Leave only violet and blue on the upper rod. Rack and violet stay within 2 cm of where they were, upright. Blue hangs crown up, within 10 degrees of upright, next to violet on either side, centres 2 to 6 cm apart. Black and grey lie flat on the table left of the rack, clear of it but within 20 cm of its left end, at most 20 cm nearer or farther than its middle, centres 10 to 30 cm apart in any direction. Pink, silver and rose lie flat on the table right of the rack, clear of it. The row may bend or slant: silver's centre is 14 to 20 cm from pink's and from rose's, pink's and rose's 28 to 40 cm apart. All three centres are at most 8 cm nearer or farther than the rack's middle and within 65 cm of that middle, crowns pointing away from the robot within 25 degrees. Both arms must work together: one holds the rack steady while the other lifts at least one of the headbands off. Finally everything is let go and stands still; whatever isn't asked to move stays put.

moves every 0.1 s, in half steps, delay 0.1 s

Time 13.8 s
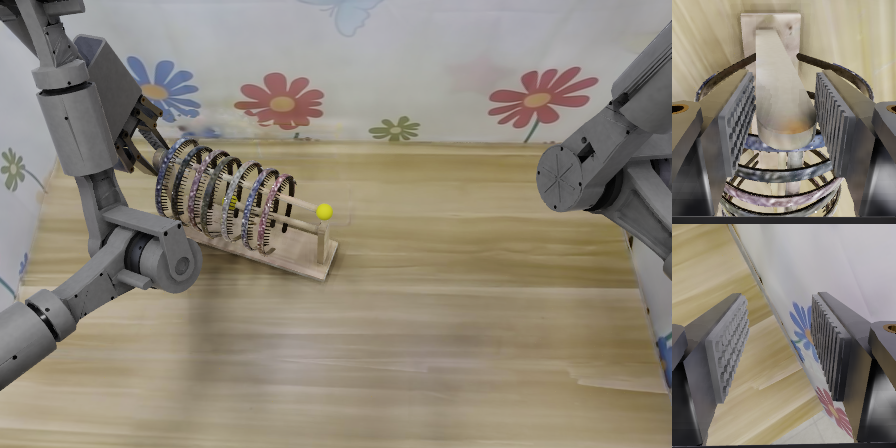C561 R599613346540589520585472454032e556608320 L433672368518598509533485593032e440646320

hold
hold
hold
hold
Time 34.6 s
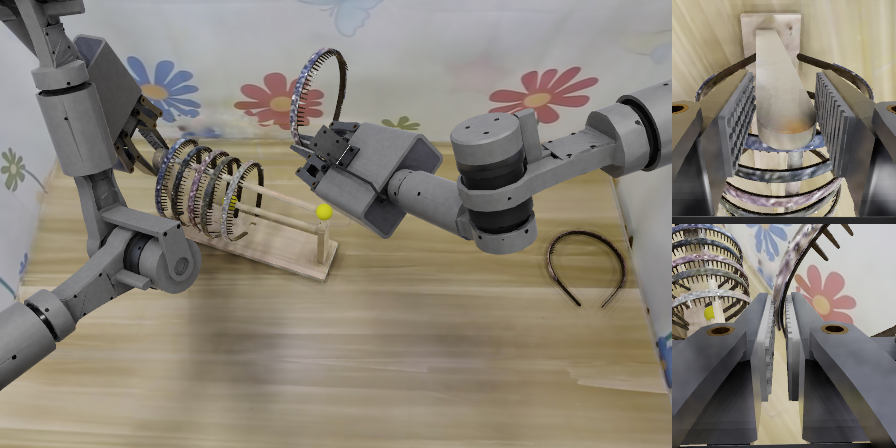C561 R489642353449557565558467574005e594568322 L433672368518598509532486593032e439646320

hold
R500504504e500506502
R503514514500504496496e493522509
R508530524499512492496e481546515
R512546531497518490496e471570518
R522566531493522484496e467592520
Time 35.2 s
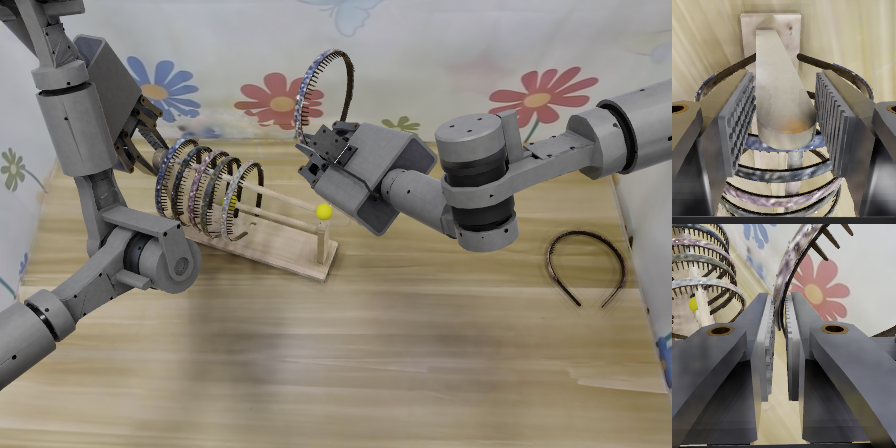C561 R491646356456559568561464571005e592575324 L433672368518598509532486593032e439646320

R536586528489526481496e463610516
R547606515482530475496e460626509
R564622496476532470496e458638499
R578636467468532468496e459646487
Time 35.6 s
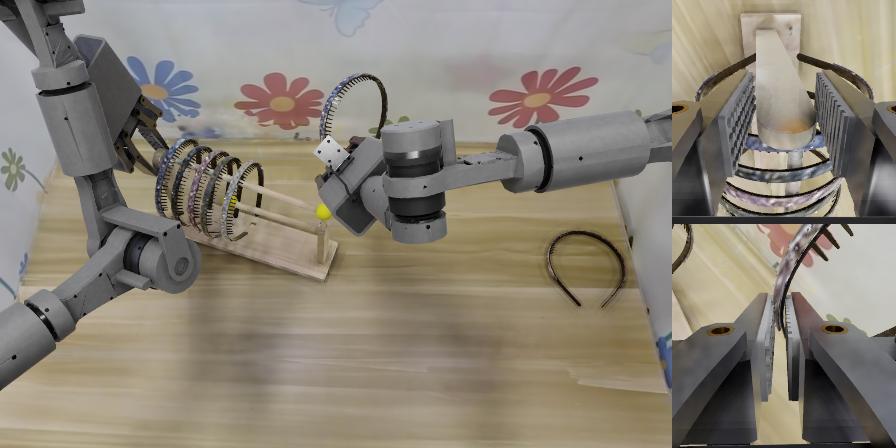C561 R501665362482571568568459561005e584598327 L433672368518598509532486593032e439646320

R590642434460534465496e462648472
R598640401451532459496e459644459
R596630371443528460496e461636448
R592610350439524460496e466624440
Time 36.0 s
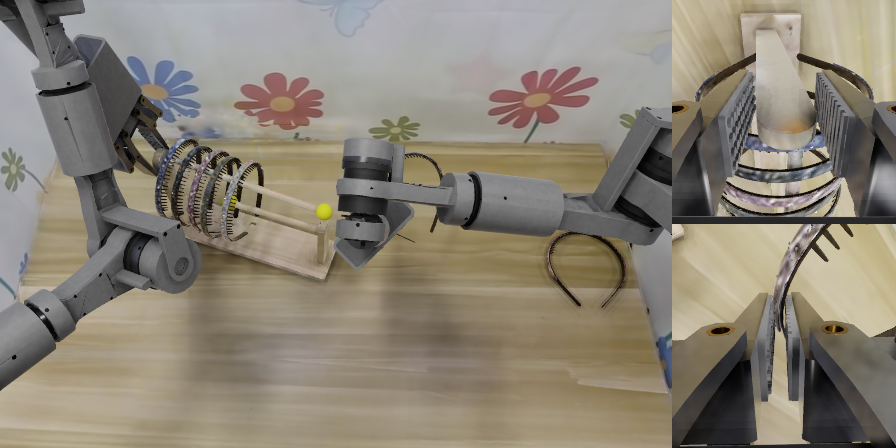C561 R521693347519588544569456557005e576627321 L433672368518598509532486593032e439646320

R583584336437520462496e468610436
R569558335440516468496e472594434
R556534348444512474496e476578439
R540516373450508477496e478558447
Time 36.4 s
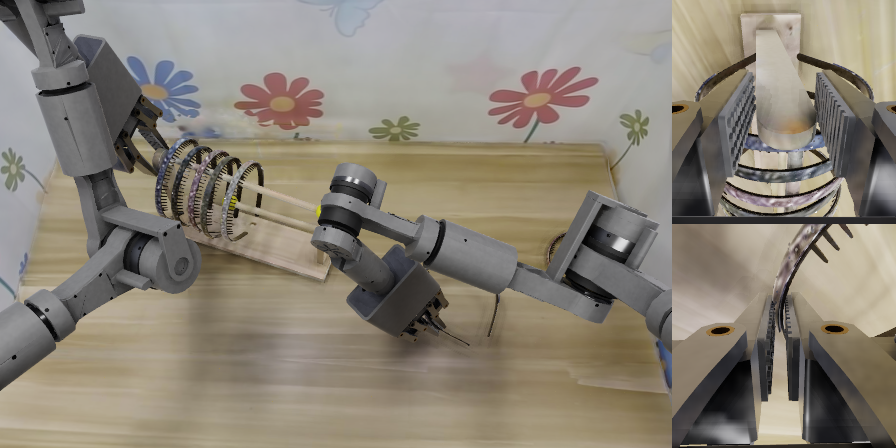C561 R540709310549587494567467567005e569650307 L433672368518598509532486593032e439646320

R526506406463506484496e483540459
R512502445479504491496e492524476
R505500480492502497496e497510490
R502500496
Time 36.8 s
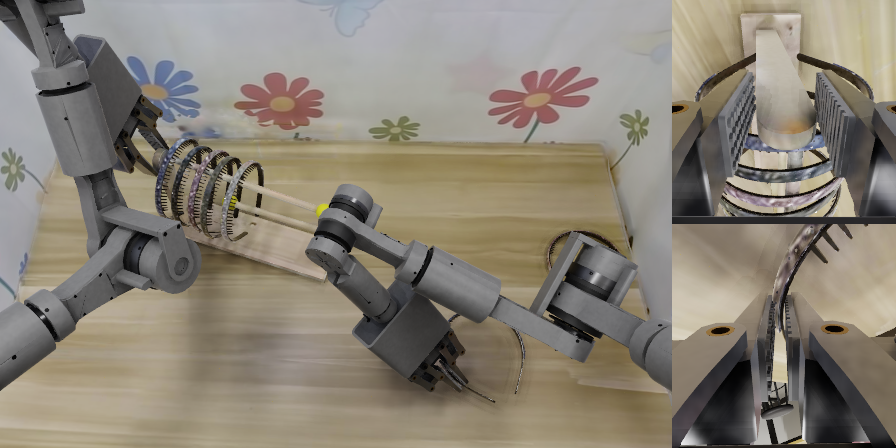C561 R544710297555580478566474570005e567657301 L433672368518598509532486593032e439646320

hold
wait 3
R500512500
R500524500
R500524500
